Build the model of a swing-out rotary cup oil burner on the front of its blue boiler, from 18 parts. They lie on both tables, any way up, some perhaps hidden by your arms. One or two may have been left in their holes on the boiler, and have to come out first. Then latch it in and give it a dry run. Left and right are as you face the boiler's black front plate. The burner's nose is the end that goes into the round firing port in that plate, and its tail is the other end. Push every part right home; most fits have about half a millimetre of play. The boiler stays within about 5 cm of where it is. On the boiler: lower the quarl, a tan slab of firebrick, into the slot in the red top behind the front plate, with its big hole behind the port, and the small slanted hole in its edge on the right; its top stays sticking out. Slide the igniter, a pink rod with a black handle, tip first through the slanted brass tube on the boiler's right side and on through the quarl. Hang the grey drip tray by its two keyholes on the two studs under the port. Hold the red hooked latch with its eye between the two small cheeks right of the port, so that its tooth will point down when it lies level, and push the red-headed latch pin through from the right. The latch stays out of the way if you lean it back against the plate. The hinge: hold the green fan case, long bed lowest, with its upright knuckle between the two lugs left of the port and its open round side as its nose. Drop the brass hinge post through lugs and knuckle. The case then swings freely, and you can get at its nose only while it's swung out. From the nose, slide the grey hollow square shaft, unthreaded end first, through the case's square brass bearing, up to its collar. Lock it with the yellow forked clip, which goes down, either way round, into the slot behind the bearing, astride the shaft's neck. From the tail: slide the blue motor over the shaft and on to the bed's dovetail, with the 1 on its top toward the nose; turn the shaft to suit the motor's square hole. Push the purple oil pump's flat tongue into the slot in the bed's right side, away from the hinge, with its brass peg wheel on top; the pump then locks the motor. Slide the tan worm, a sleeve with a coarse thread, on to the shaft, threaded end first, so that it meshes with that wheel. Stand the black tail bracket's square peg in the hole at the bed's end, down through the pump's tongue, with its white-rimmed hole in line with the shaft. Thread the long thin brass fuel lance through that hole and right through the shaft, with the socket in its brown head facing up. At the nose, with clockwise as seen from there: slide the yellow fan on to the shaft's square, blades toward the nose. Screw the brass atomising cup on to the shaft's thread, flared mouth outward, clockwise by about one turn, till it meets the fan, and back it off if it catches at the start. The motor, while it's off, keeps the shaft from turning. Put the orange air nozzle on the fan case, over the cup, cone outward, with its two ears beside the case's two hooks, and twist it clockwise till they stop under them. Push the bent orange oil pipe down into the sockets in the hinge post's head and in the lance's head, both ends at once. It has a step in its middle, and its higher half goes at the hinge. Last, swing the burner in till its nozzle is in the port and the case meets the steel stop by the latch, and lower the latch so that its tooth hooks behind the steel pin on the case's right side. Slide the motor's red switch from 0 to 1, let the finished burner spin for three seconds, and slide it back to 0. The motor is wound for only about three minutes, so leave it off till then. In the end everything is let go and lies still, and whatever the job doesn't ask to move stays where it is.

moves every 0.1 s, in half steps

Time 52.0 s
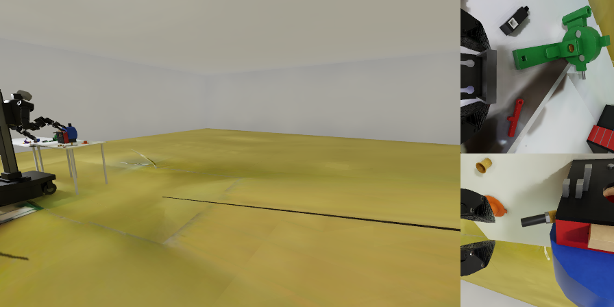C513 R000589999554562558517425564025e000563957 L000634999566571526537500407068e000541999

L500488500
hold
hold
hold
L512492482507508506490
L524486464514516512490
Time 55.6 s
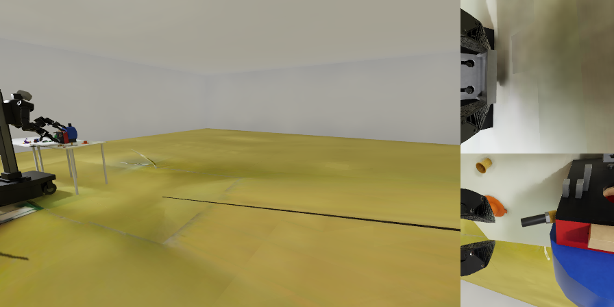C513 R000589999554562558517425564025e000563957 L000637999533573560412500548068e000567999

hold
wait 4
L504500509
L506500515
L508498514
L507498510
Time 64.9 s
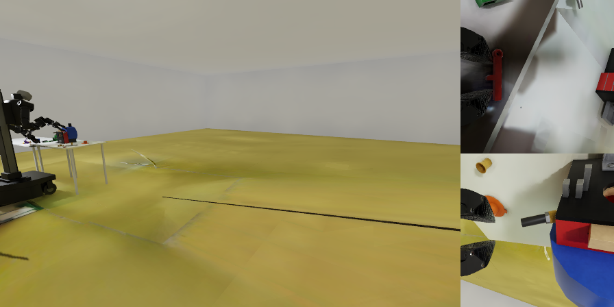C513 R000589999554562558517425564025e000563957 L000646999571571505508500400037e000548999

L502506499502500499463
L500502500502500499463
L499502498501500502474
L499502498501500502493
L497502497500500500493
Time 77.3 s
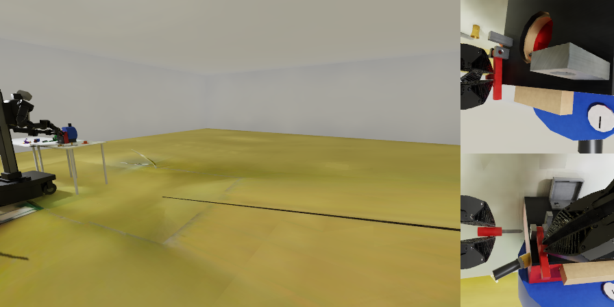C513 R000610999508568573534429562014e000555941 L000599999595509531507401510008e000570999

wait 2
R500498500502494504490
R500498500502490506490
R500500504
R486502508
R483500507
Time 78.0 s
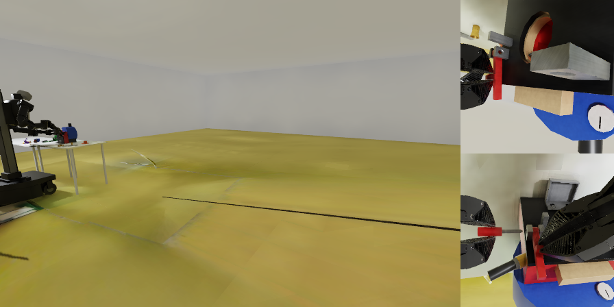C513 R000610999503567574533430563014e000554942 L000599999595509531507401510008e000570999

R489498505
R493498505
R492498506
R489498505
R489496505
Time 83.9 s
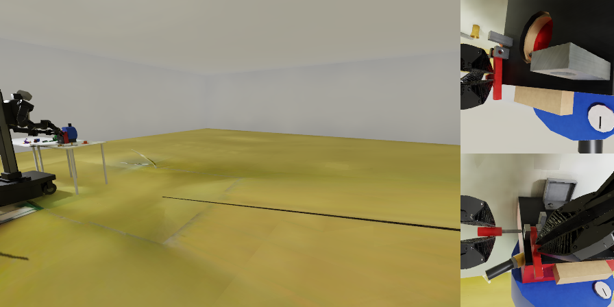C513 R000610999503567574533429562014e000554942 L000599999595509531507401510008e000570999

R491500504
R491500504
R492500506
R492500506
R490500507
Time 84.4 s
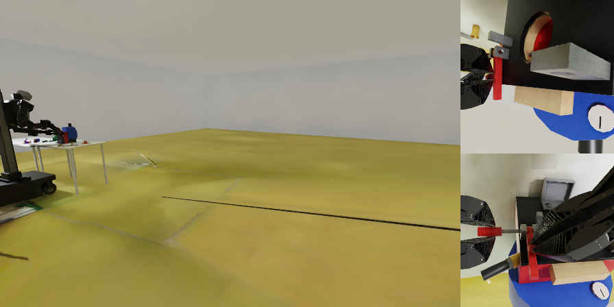C513 R000610999504567574533429563014e000555943 L000599999595509531507401510008e000570999

R488500507
R486500508
R488500507
R490500507
R489500505
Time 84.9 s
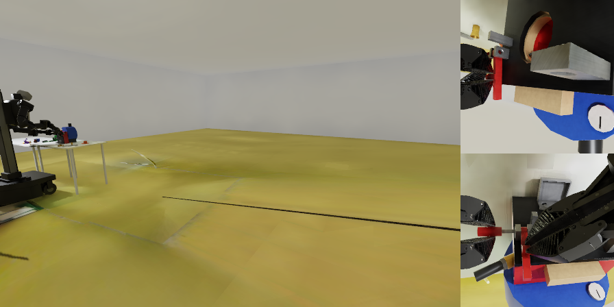C513 R000610999504567574533429563013e000556943 L000599999595509531507401510008e000570999

R487498505
R487498505
R489498505
R489498505
R489498505
R489498505
R489498505
R491498504
R491498504
R491498504
R491498504
R491498504
R491498504
R493498503
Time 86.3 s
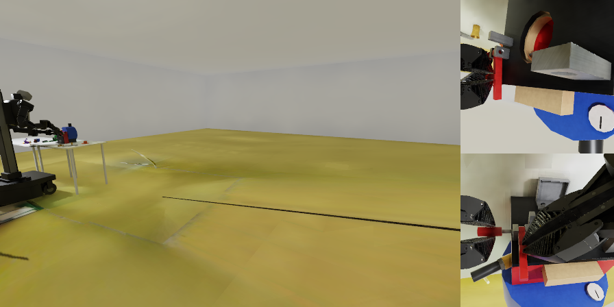C513 R000610999504567574533429563013e000556944 L000599999595509531507401510008e000570999

R494498502
R496498502
R496498502
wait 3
R498500501500500500508 L498500501500500500514
L498500501500500500512
L498500501500500500509
hold
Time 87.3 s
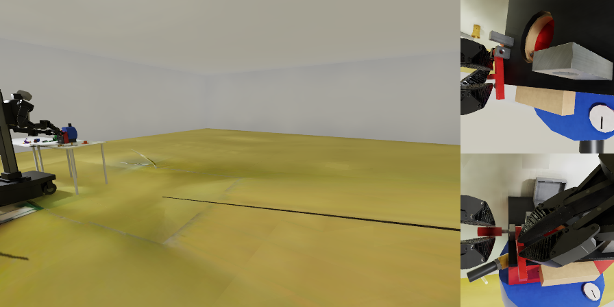C513 R000610999503567574533429563014e000557944 L000599999595509530507401510018e000570999

R504500498
R504500498
R504500498
R506500498
R506500498
R503500501
R501500502
R499502503
R497502503
R495500504
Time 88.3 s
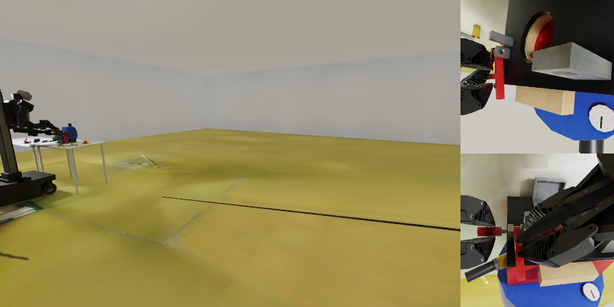C513 R000610999504567574533429563014e000557944 L000599999595509530507401510018e000570999

R492500506 Le494498518
R488500507 Le495498519
R484500509 L503498497
R482500510 L503498497
R485498506
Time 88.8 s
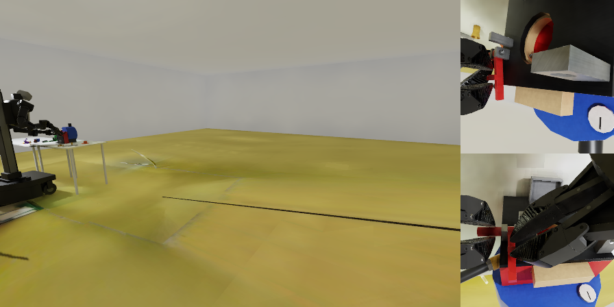C513 R000610999504567574533429563014e000558946 L000599999595509530507401510018e000570999

R491498504
R491498504
R491498504
R491498504
R493498503
R493498503
R491498504
R493498503
R493498503
R493498503
R493498503
R493498503
R493498503
R496500502501498502490
R500500500500500500490
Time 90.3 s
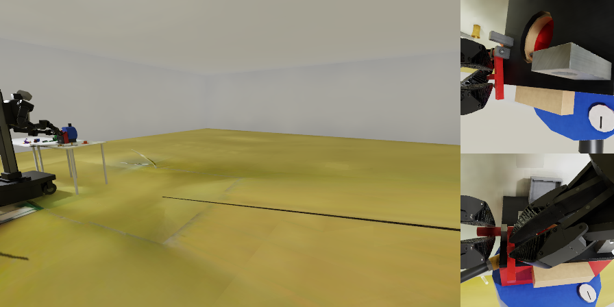C513 R000610999504568574534430563013e000558946 L000599999595509530506401510018e000570999

R500500500499500498514
R500500500500500500513
R500500500500500500510
R508504499
R510504498
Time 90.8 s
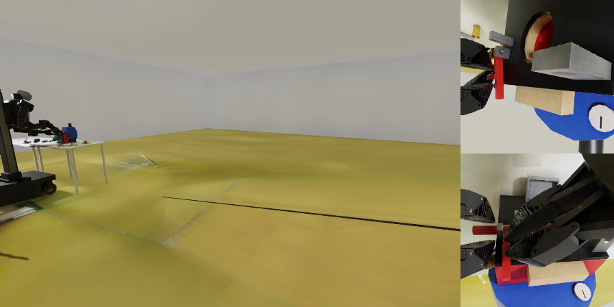C513 R000609999503567574533429563024e000558945 L000599999595509530506401510018e000570999

R509504496
R509506496
R509506496
R511506495
R510490476 L477498492
R508472457 L453496485
R524482449486496493500 L427504485490496513500
R542498450472490486500 L412510492482492525500
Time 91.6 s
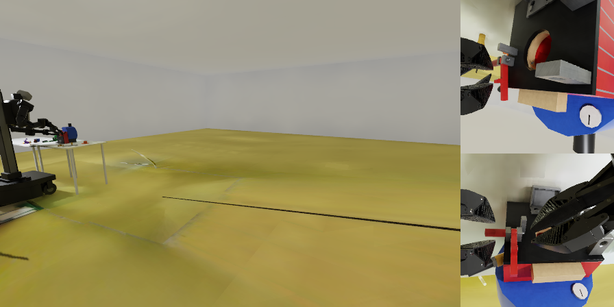C513 R000606999503572570529433568024e000555941 L000600999593517531513402515018e000567999

R553502460475492482500 L396512501480492530500
R552500469480494484500 L384522508479490533500
R539504475485496489500 L379526516480490530521
R529498486491496493500 L383530515480492530521
R516500491496498495500 L380532520483492531516
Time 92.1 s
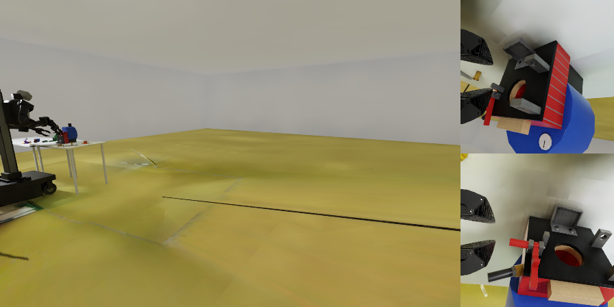C513 R000605999505580559519441578024e000552942 L000608999581549532538414535036e000557999

R516500496 L382528519482490529506e440454491
R512504497 L381530518483490531500e447454492
R509504496 L380530518481490532500
R509504496 L380530518481492532500
R511504495 L382528519483492531500
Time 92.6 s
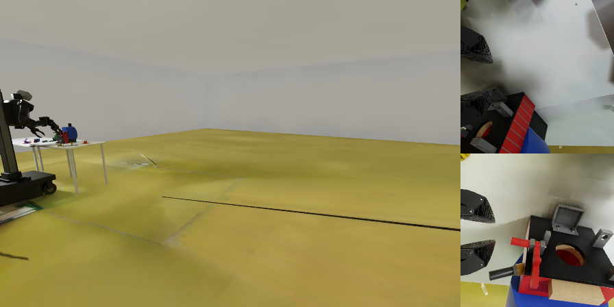C513 R000605999505580560518440578024e000551942 L000617999560575526556436553039e000545999

R511504495 L381528518481492532500
R509504496 L381526516481492532500e470458511
R510504498 L380526518482490534500e475464508
R512504497 L381528516481490532500
R511504495 L381526516481492532500
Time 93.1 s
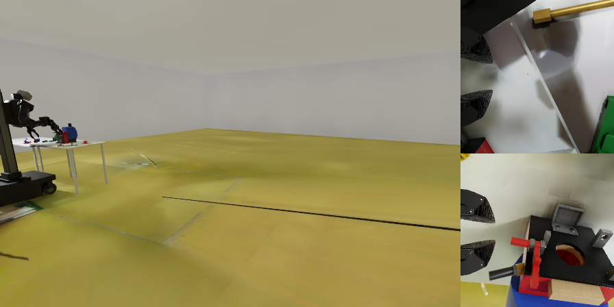C513 R000605999505580560518440578024e000551942 L000624999537592515565463566039e000535999

R511504495 L374530516480490535500
R509504496 L388526517483490531500e492482517
R509504496 L398524515484492529500e497490514
R511504495 L418520511486494523500
R509504496 L432516514491496519500
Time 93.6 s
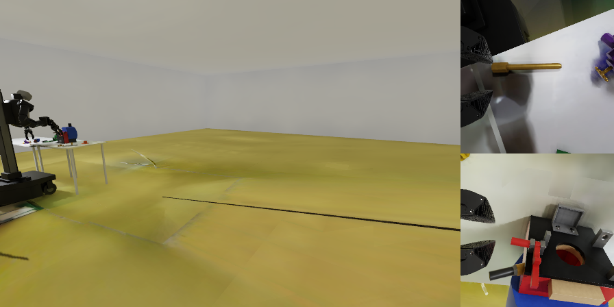C513 R000605999506580560518440578024e000551942 L000631999509600500566494575039e000530999

R509504496 L454510509495496513500
R512504497 L467506505495498509500
R510504498 L486504502
R509504496 L494502502
R509504496
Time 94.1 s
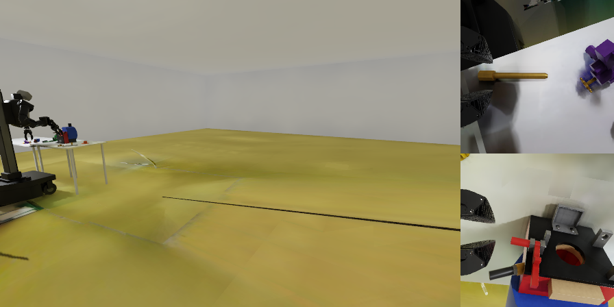C513 R000605999505580560518440578024e000551942 L000632999504600498565499576039e000530999

R511504495
R511504495
R511506495
R511506495
R509504496
R511504495
R511504495
R511506495
R509506496
R509504496
R511504495 L500526500499500503500
R511506495 L500554500500498504500
R511506495 L503562497
R511504495 L507556495
R511504495 L504540498
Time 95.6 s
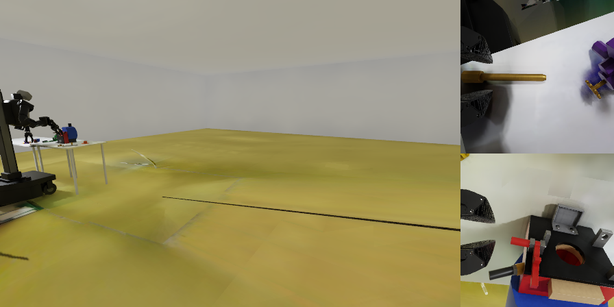C513 R000605999506580560518440578024e000551942 L000644999502600497565501576039e000537999

R511504495 L502528499
R511506495 L501516502
R509506496 L503510501
R507504497 L503504503500500500461
R507504497 L503500501500500500461
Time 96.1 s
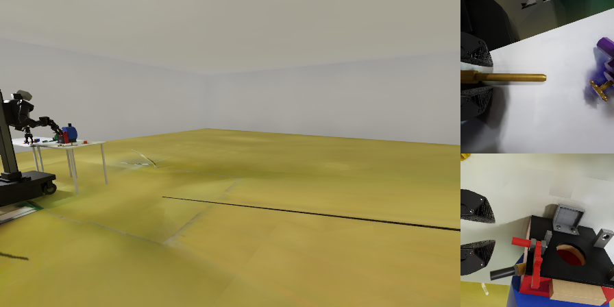C513 R000605999506580560518440578024e000551942 L000647999502600497565501576029e000539999

R507504497 L501500502500500500472
R507504497 L501500502500500500489
R507504497 L501500502500500500489
R507504497 L501500502500500500489
R506502498 L501492502
L500486500
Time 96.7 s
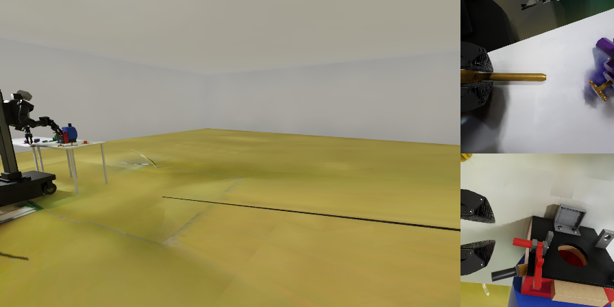C513 R000605999506580559518441578024e000551942 L000647999501600496565502576012e000538999

L503464501
L503446503
L504438505
L502440504e481470495
L502464504e489484494
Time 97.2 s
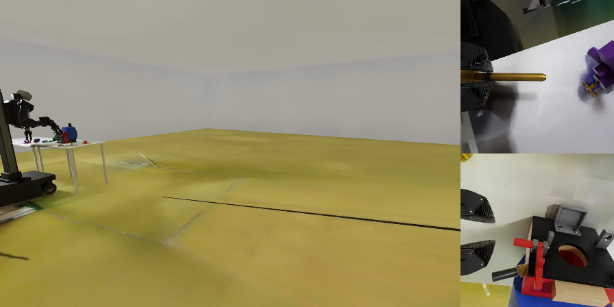C513 R000606999506580559518441578024e000551942 L000635999501600496565502576012e000533999

L503486503
L503496501
L503496501
L503496501
L503498501
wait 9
R480488504503490503500 L520484502503502492490
R462478507508480503500 L538470503506504484490
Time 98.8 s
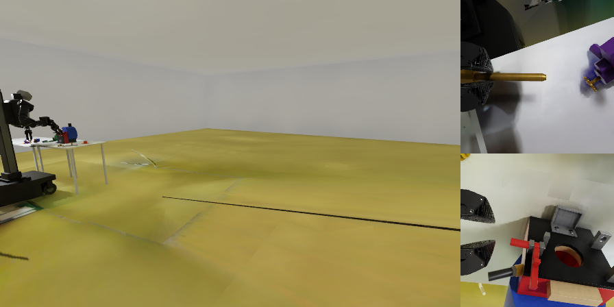C513 R000604999503579561515440578024e000550941 L000632999505600498566498576012e000532999

R443460513516468502500 L562454504509506475490
R426452516519460505500 L575442503511506469490
R414446517522454506513 L589430506513508464490
R407440517524450505513 L597426504514508461490
R405440516524448505510 L602422505513508460490
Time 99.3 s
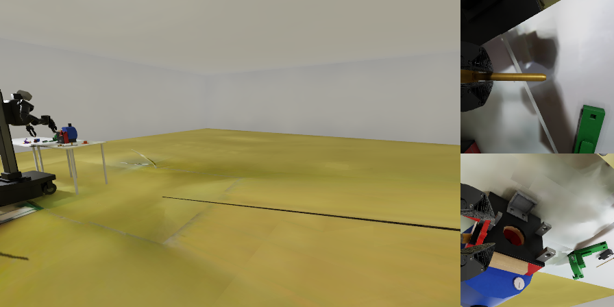C513 R000591999472566570489425566035e000543941 L000615999536593508565469569012e000530999

R408440519524448505500 L603422502513508460490
R407438522524448505500 L601422507513508460490e512526473
R405438523524448505500 L602422505513510460490e516532480
R413442521524452505500 L603420508515508459490
R422446520521456504500 L606420505514508457490
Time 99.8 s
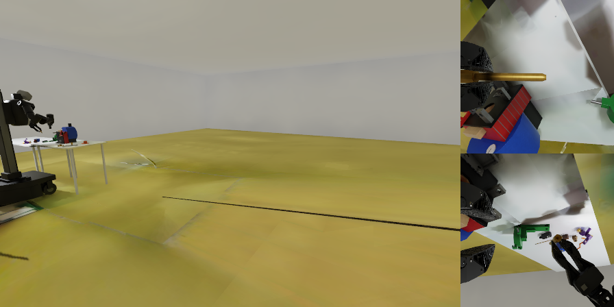C513 R000576999438550561468413538037e000542955 L000595999568572515553438558012e000536999

R436456518517464504500 L598426502512508462490
R446460516515470505500 L586436503510508467490
R462472512510480504500 L571448503510506472490
R473478509508488503500 L557460502508504477490
R484488504505494502500 L539474501505504485490
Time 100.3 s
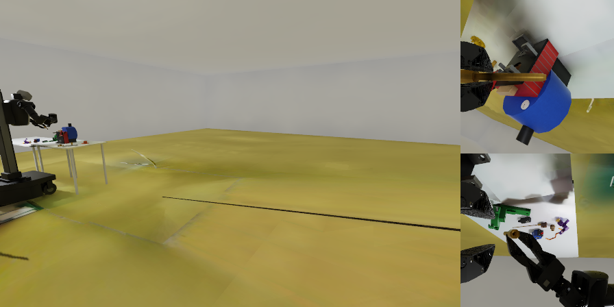C513 R000570999426543552464410523037e000546968 L000581999585551516538422549012e000543999

R493494503 L528482499502502490490
L513492501
R496496500 L504498500
R496496500
R496496500
R496496500
R496496500
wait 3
R485504506
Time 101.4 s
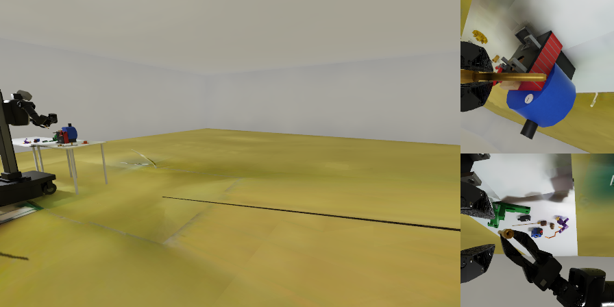C513 R000569999425542552464409522037e000547969 L000579999586548516535420549012e000544999

R474510515499498503500
R469516520
R470518521
R470516521
R474516520
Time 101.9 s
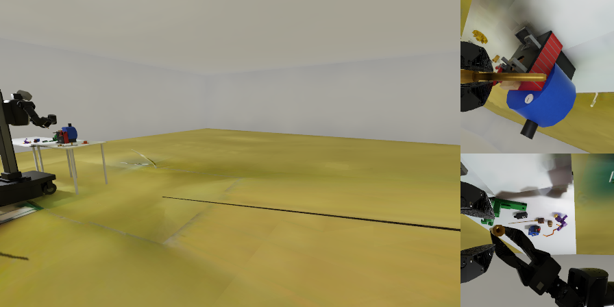C513 R000572999424541551465409522037e000552974 L000579999586548516535420549012e000544999

R481516517
R486514513
R491510508
R492510508
R493510509
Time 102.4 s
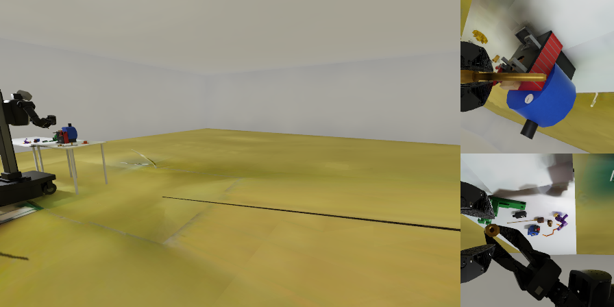C513 R000574999424541551465409522037e000555977 L000579999586548516535420549012e000544999

R491510510
R492510508
R496510506
R498508505
R500506504498500501463
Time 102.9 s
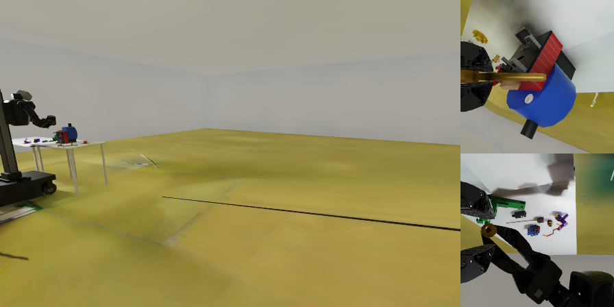C513 R000575999424541551465409522032e000556979 L000579999586548516535420549012e000544999

R501506502498500501463
R503504501500500500473
R501502502500500500480
R501502502500500500480
R501500502500500500480
R502500499
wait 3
L501500497500502500514
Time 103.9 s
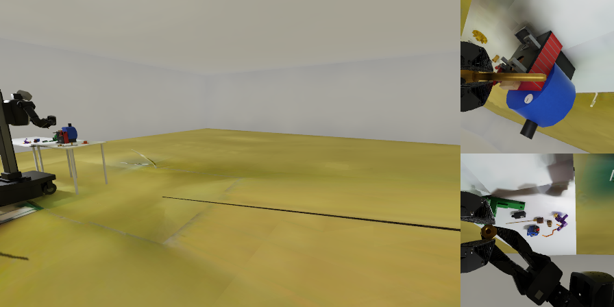C513 R000576999424541550465409522020e000556979 L000579999586548516535420549012e000544999

L502500499500502500513
L500500500500500500511
L496504502
L496504502
L497502503
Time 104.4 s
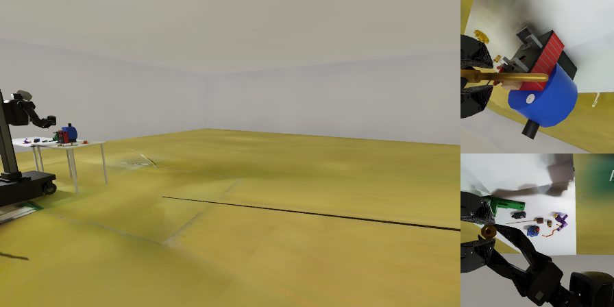C513 R000576999424541550465409522020e000556979 L000579999587547515535420549024e000544999

L499502503
L485494500
L473488498
L448476494
L429466491
L435472495
